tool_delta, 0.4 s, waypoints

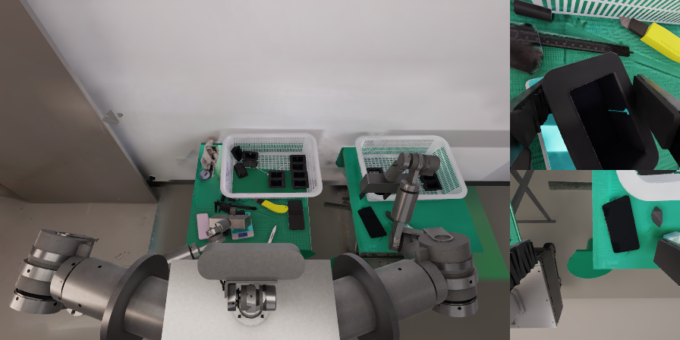R 523 1186 521, 0 100 -1, 100 0 0, 96. L -56 1377 499, 31 81 50, 95 -29 -12, 59. Camera 1440, 1 88 48, 100 -1 0

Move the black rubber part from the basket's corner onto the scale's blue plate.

L497499504500500500459
